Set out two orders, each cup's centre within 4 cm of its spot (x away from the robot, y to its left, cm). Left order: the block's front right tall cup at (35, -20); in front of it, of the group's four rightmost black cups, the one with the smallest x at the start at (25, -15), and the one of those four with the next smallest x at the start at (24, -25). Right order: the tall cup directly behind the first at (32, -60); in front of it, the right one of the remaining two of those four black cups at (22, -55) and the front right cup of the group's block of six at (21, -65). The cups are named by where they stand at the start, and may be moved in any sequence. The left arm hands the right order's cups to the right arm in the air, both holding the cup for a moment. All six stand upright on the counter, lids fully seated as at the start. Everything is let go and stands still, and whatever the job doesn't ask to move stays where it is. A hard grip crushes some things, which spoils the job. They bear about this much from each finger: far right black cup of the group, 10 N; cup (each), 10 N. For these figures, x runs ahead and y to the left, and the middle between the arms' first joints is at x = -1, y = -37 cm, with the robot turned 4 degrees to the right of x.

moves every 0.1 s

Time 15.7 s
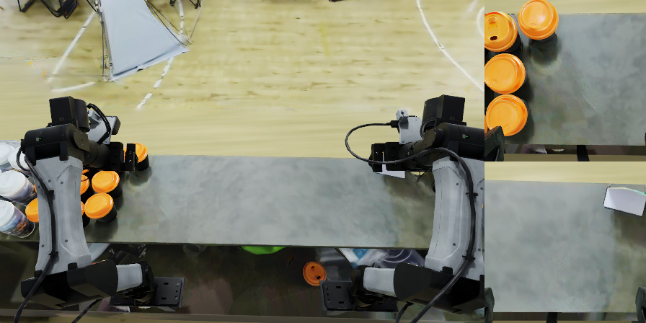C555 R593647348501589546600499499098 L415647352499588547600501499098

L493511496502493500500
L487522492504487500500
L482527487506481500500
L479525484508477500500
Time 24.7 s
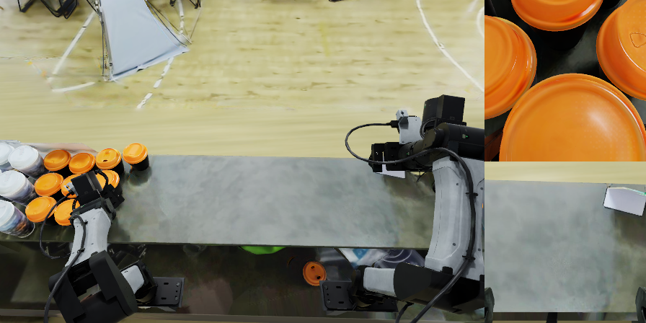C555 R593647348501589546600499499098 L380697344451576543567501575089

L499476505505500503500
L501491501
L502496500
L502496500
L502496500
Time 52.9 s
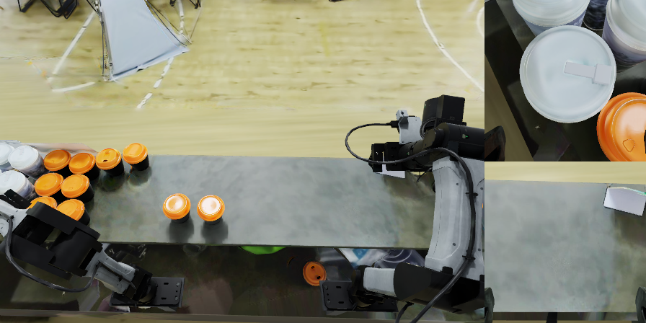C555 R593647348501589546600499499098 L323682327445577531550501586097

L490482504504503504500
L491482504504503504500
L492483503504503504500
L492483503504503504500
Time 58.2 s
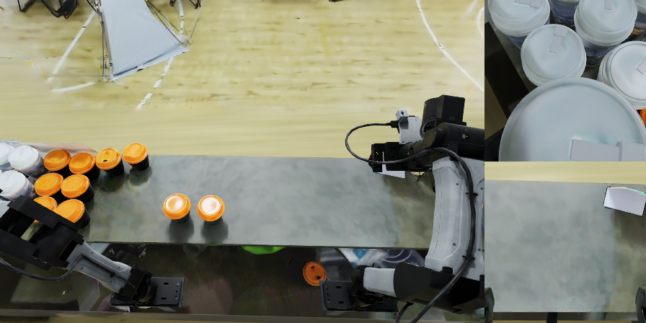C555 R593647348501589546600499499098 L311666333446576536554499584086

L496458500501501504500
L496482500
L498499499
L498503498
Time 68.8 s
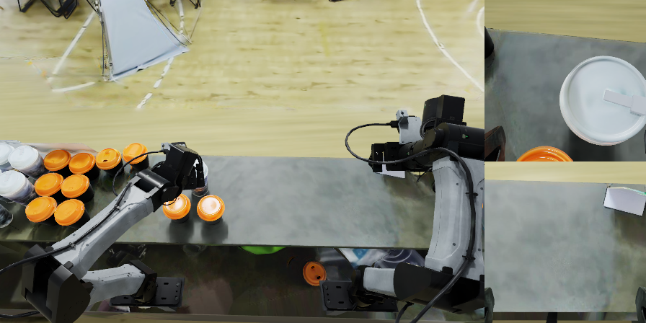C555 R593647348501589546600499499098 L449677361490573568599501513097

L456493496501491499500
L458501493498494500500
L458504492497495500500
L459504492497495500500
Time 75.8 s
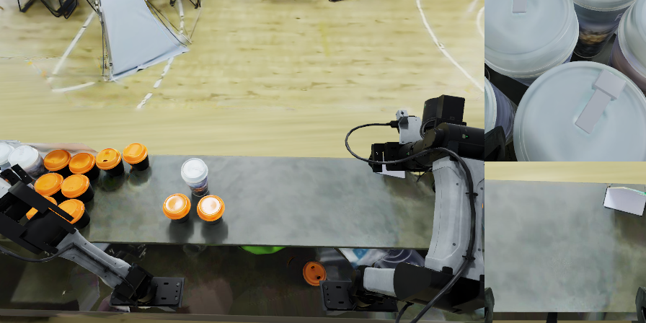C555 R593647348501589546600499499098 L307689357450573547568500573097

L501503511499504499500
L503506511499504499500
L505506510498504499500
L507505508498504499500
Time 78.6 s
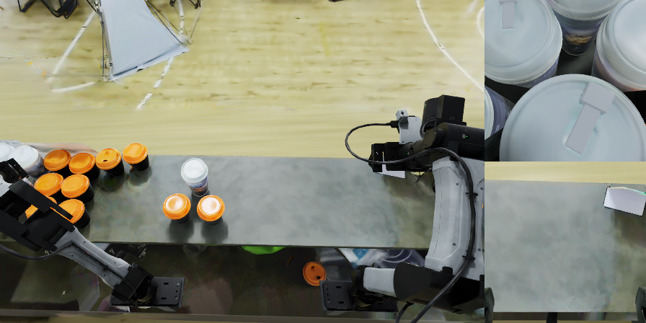C555 R593647348501589546600499499098 L310680359456578545571499571086

L490419503504500506500
L491430503503499505500
L492461502502499503500
L492485501
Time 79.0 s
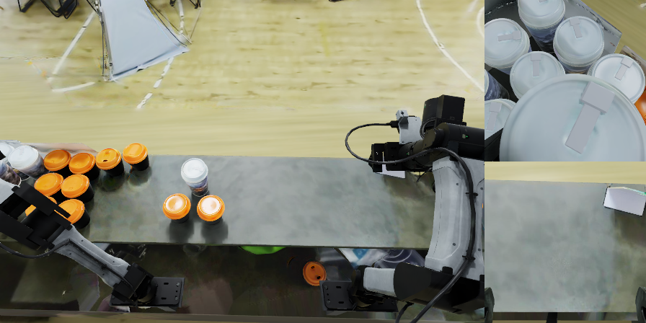C555 R593647348501589546600499499098 L308659360453574548571500570086

L495498500
L496499499
L496496499
L497494499
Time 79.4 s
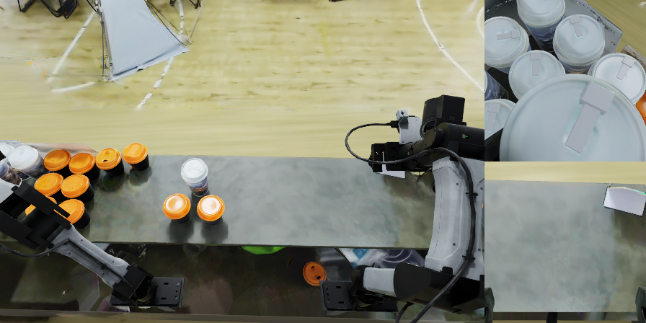C555 R593647348501589546600499499098 L308660360453575547571500570086

L497495499
L498497498
L498497499
L498498499
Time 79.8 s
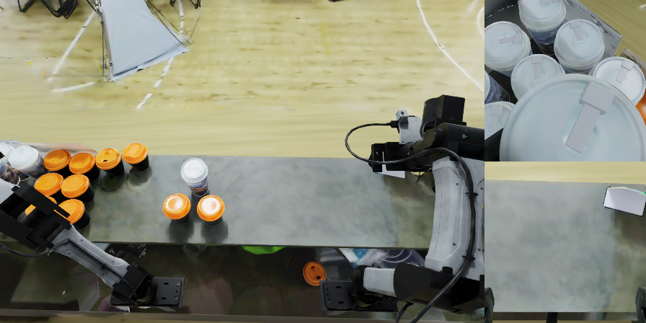C555 R593647348501589546600499499098 L308659360452574548571500570086

hold
L499502499
L500503499
hold
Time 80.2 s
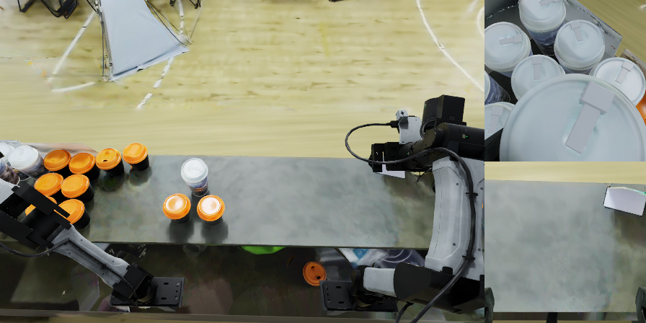C555 R593647348501589546600499499098 L308659361453574548571500570086

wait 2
L514501497500505500500
L529500494500510500500
L542496491500514500500
L548479492503517504500
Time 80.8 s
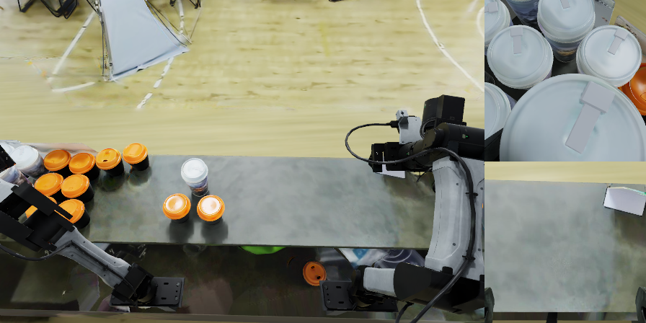C555 R593647348501589546600499499098 L315666358461578548575498566086

L549470493505518507500
L550473493505519506500
L549481493503520504500
L548487494503520504500
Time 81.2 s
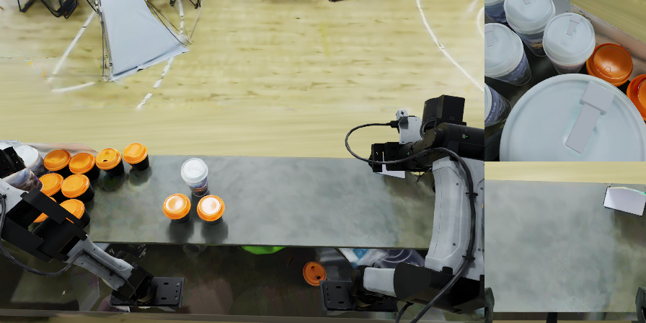C555 R593647348501589546600499499098 L329661356467576556585498553086

L550490493502520503500
L552489492502520503500
L552487493503520503500
L553488493503520503500
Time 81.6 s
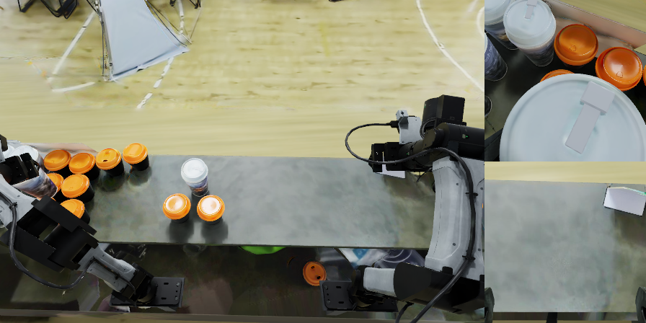C555 R593647348501589546600499499098 L342660352476576560592498539086

L553490494503520503500
L554491495503521503500
L554492495503521502500
L554492495504521502500
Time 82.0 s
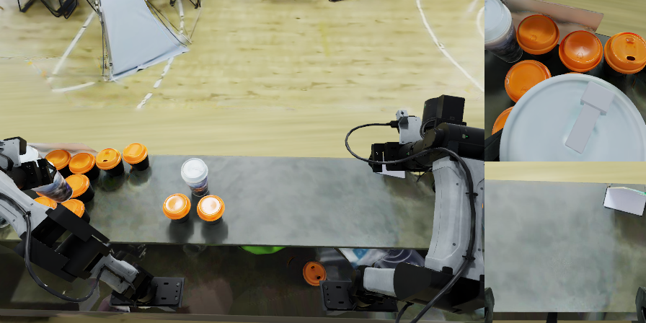C555 R593647348501589546600499499098 L356659350487576563597498523086

L553492495504521502500
L554493494504521503500
L554493494504521503500
L554493494504520502500
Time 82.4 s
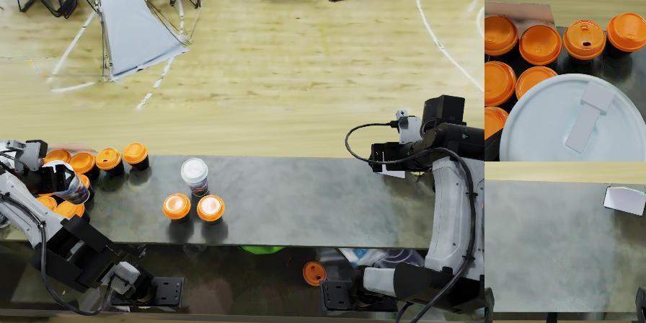C555 R593647348501589546600499499098 L371658347498576565600498506086

L553494494504520502500
L552495493504520502500
L552496493504520501500
L551496493504520501500
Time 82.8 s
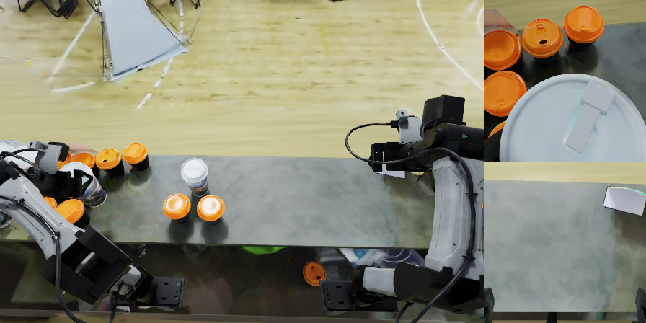C555 R593647348501589546600499499098 L385657345509576564599498488086

L551496493504520501500
L551497493504519501500
R486502502503493500500 L552497493504519501500
R472505503507486500500 L551498493504519500500
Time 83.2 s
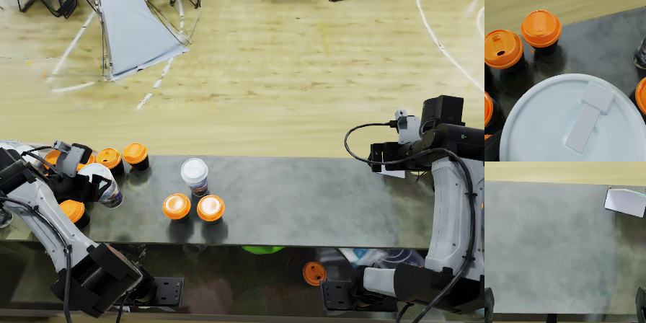C555 R591648349500588548600499501098 L400657343520576562596499471086

R460507503509481501500 L551498493504518500500
R455506500509479502500 L550499494503518499500
R454506501509478503500 L550499494502517498500
R454508501509477504500 L549500494502517498500
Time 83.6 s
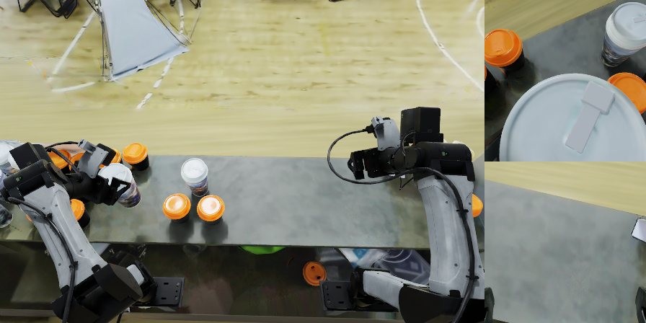C555 R578649351488582556597499522098 L415656343531575559588501453086

R454509501509477504500 L548501494501516498500
R454509500508477504500 L548501494501515497500
R454508500508477505500 L546501495500514498500
R454509500508477506500 L544502496500513498500
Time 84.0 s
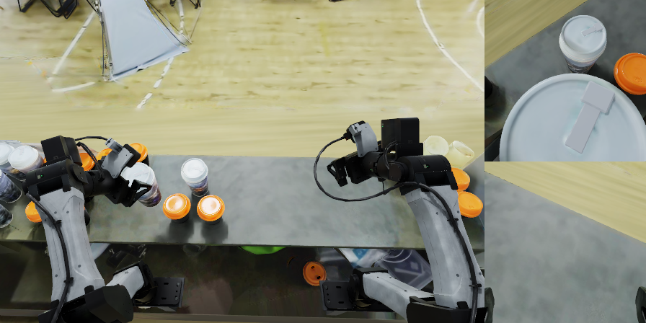C555 R564652352471574560590499544098 L430655343543574552577501436086

R453509499507477506500 L542503497499512498500
R452509497507476506500 L541504497499511498500
R453509497507476507500 L540503498499511499500
R453509497506476508500 L540504498498511499500
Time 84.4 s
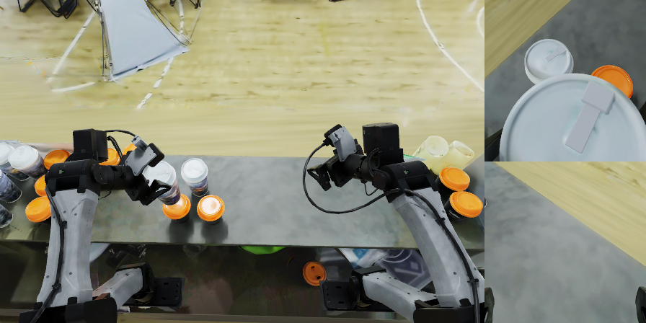C555 R550654354453566558578499563098 L445655343551573545565502424086

R453509496506476508500 L539504500498511499500
R452509496505475508500 L539505503498511499500
R452512496503475508500 L539504504498511500500
R452513496503475508500 L539501505499511500500
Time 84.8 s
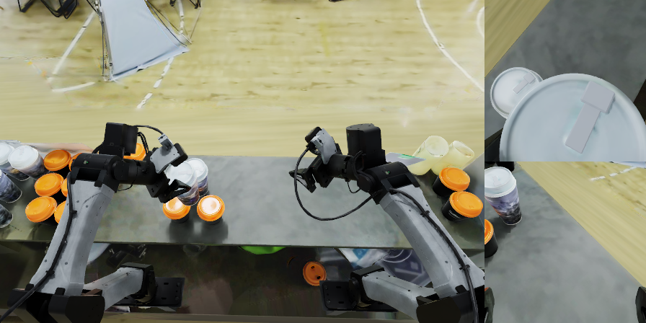C555 R535655355435557551561499579098 L459657344558574534551499414086

R453513495503475509500 L538498507500512500500
R453513494502475509500 L539494509502512499500
R453514493501475510500 L540493509502513499500
R453513493501474510500 L540493509502513499500
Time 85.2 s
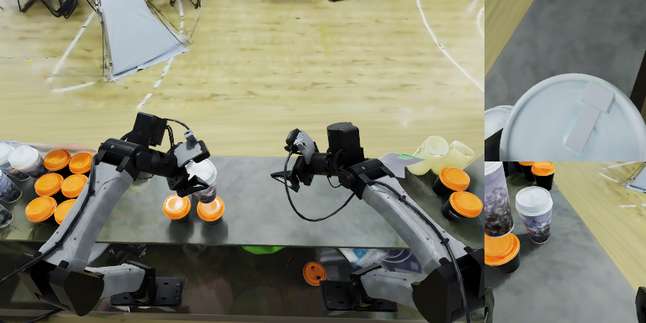C555 R521658356420547537541499591098 L472658347562575524538498407086

R454513492500474510500 L540493511502513498500
R454513491500474510500 L541493511503514498500
R468508490499481507500 L539493510503514498500
R483503490499488505500 L535492508503514497500
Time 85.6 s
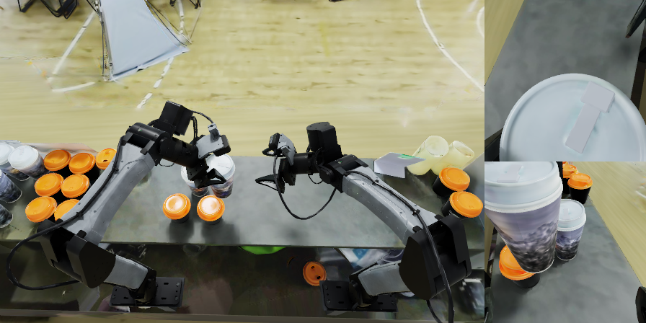C555 R509663355410540519522502598098 L484658352563576515526497403086

R492495492500493503500 L530491507503512497500
R494495494501495503500 L520491502503509497500
R495496496501496502500 L518492499503509497500
R496497496501497501500 L516492498502509497500
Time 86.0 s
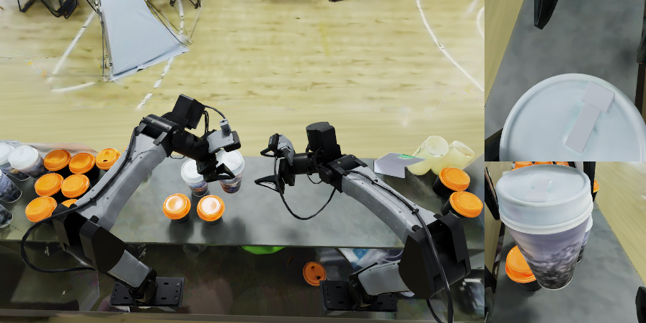C555 R508662354409538516519502598098 L490657355564576512519499402086

R496498497 L517493499502509497500
R497498499 L515495498501508497500
R498498500 L514494497501507497500
R499498501 L514493497501507497500
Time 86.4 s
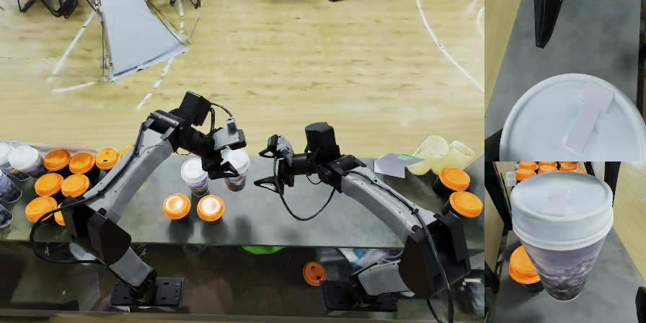C555 R508662353409538515517502599098 L493658356565575509515499401086

R500498501 L514493497501507497500
R500498501 L513494497501507497500
R500498501 L510494495501506498500
L508494494501505498500
